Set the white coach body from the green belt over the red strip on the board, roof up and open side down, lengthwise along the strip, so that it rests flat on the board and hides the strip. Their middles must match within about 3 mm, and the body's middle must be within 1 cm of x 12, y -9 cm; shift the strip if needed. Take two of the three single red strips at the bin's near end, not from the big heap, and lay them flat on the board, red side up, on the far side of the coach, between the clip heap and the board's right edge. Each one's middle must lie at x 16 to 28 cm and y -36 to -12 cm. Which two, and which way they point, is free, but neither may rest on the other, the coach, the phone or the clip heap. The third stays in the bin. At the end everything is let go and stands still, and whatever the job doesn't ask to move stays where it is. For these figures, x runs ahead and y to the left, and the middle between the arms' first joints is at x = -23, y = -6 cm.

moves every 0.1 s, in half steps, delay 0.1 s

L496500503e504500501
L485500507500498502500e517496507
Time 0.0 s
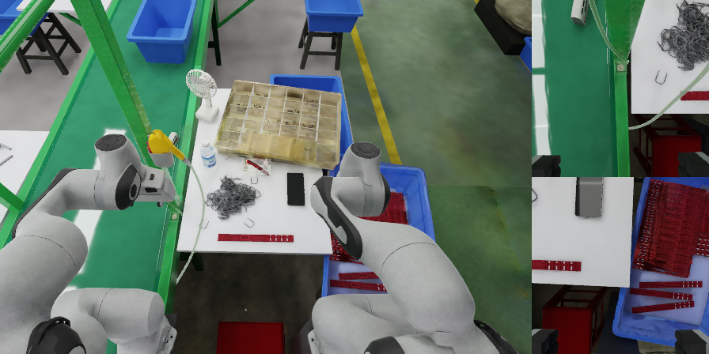C555 R569713365500600496600500503078e570625254 L417713368501600498600499501078e416626254

L470500515500496502500e535494517
L449502524501494504500e555490530
L432506533501492504500e570486547
L419510537500490502500e580482566
L407516539500490502500e580482584
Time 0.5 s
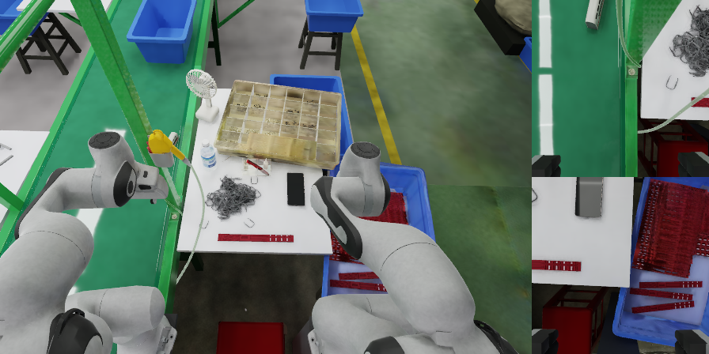C555 R569713365500600496600500503078e570625254 L408712371498600500600502506078e423625259

L399522541500490500500e573482598
L395526537498490498500e560484608
L392530534497492496500e543484615
L396532531499492494500e527486615
L401534526501494492500e511490608
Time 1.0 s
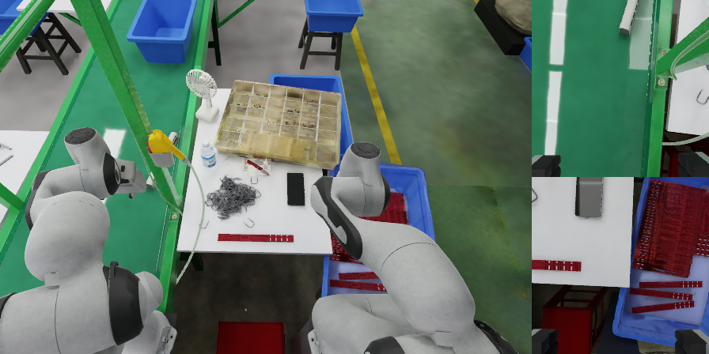C555 R569713365500600496600500503078e570625254 L388716376496600499599504514078e435623274

L410532523501494492500e500492597
L422530517503496491500e491494582
L439524514503498493500e488496565
L459518513503498493500e487496545
L480510511e492498528
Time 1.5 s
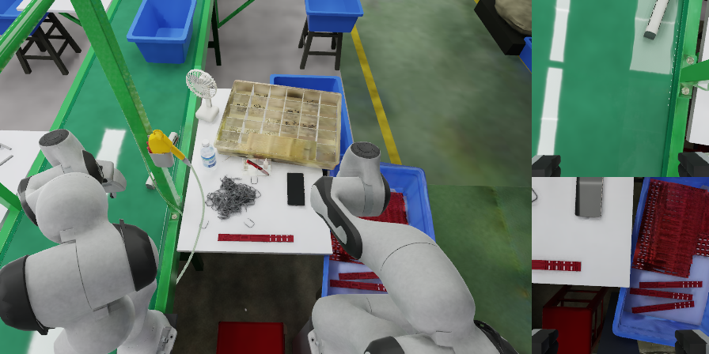C555 R569713365500600496600500503078e570625254 L373721378499600499598501518078e436621287

L493506509
L499502508
L501502506
L499502504
L499502504
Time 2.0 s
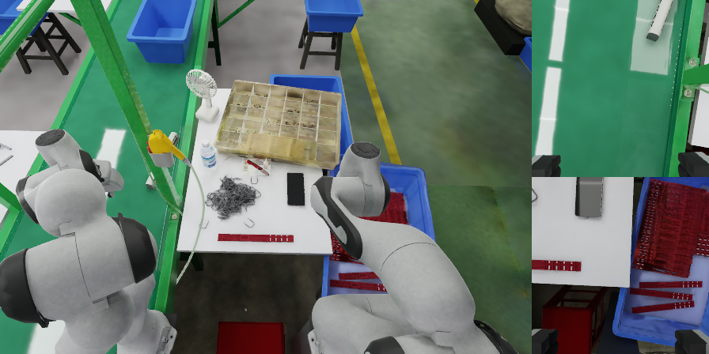C555 R569713365500600496600500503078e570625254 L372721379500600500598500518078e435621289

L498502502
hold
R522520496500488500469
R543542491500476500469
R559558488500470500485
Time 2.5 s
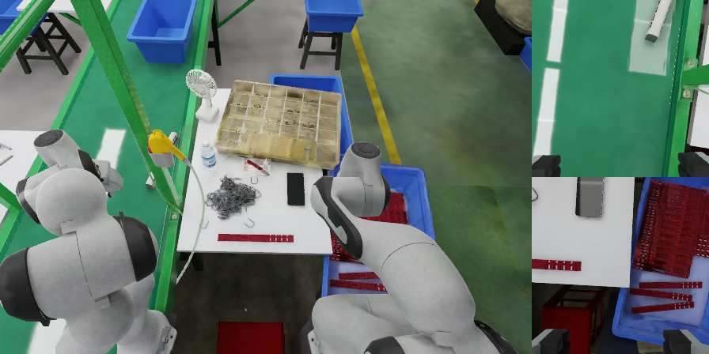C555 R571714365501600497600500507040e571625254 L372721379501600500598499518078e435621290

R568572485500464500507
R572580484500462500500
R568578485500462500500
R568578485498462500500
R568578485498460500500
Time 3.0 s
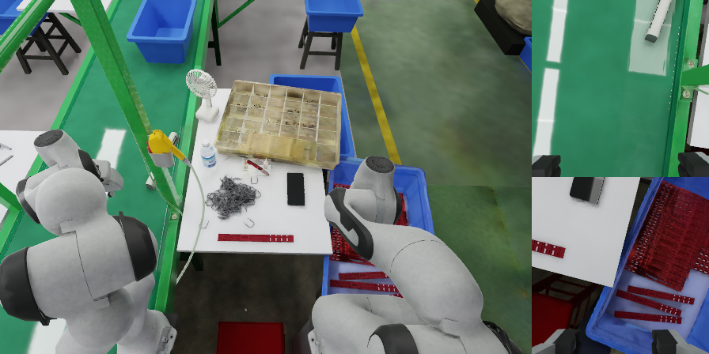C555 R584726362501600498596500528047e572624257 L372722379501600500598499518078e435621290

R565576486498460500500
R566578485498460500500
R568580485498460500500
R566578485498462500500
R568580485498460500500
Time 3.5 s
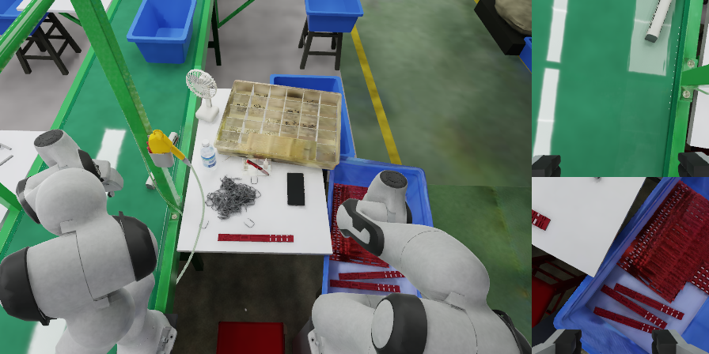C555 R596737360500600499587500550047e575622266 L372722379501600500598499518078e435621290

R570580485498460500500
R566578485498460498500
R568580485496460499500
R568584483496458499500
R566582485496460499500
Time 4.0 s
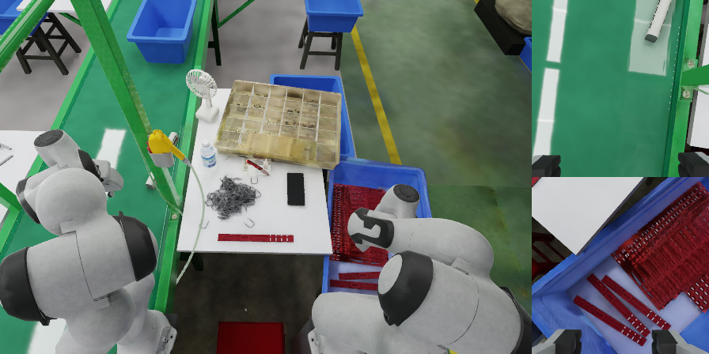C555 R608749358499600500572500569047e579620279 L372722379501600500598499518078e435621290

R569584487496460499500
R567588489496460499500
R564586494496462499500
R562592494495460497500
R560598494495458495500
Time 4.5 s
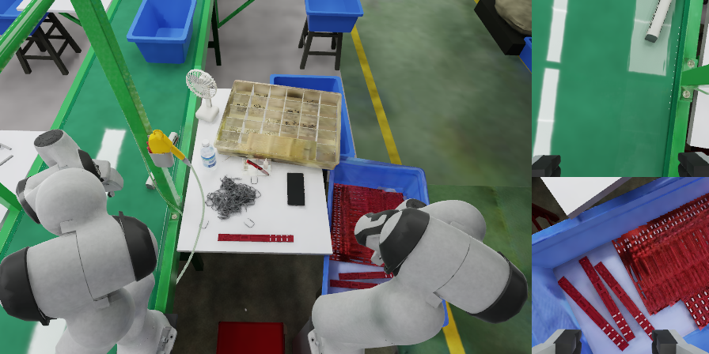C555 R618762356497600502555500583047e583621298 L372722379501600500598499518078e435621290

R558598495493458493500
R554604493493456493500
R551610492493456495500
R545608491494460499500
R539612492494462501500
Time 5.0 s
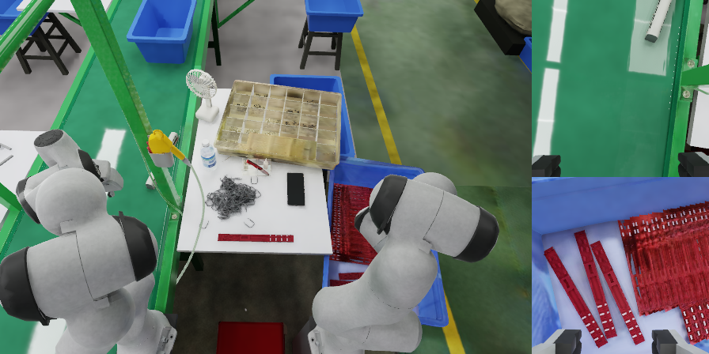C555 R627777355500600501532499595047e588629320 L372722379501600500598499518078e435621290

R534614495496462501500
R528612498498464500500
R520616499498462502500
R516618499498460502500
R514616502500462502500
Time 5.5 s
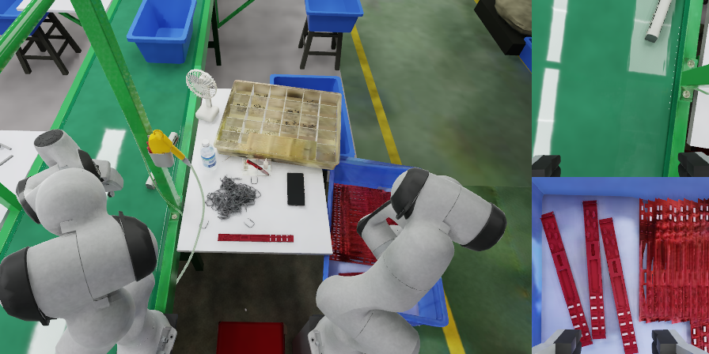C555 R632793353500600499510501600047e605642330 L372722379501600500598499518078e435621290

R509618503500470502500
R505620503500478502500
R503618504500484502500
R501596504500490502500
R501586504502494502500
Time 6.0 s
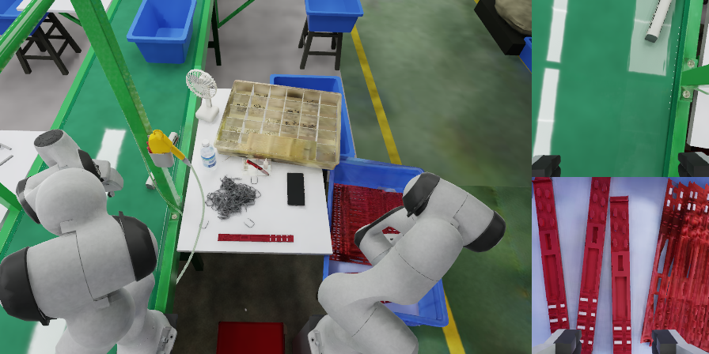C555 R633810353499600499497501600047e617657336 L372722379501600500598499518078e435621290

R501574504
R501566504
R498560502
R498554502
R497546505
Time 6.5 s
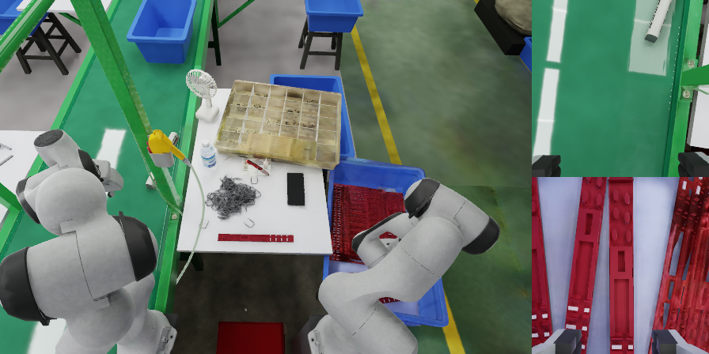C555 R634820353499600499496501600047e622667339 L372722379501600500598499518078e435621290

R497542505
R496538503
R496536503
R496536501
R498532500
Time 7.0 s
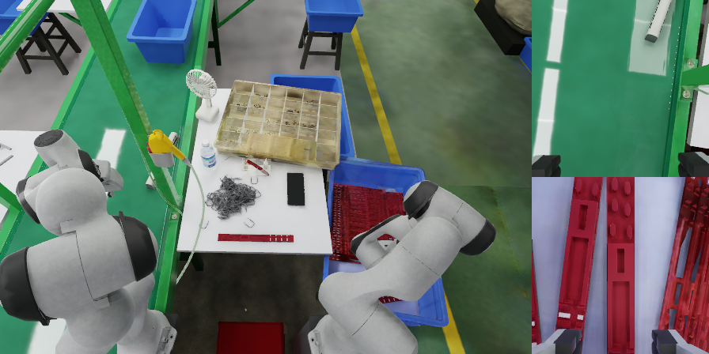C555 R634824353499600499495501600047e624672340 L372722379501600500598499518078e435621290

R498526500
R498520500
R496516501
R496514501
R496514501
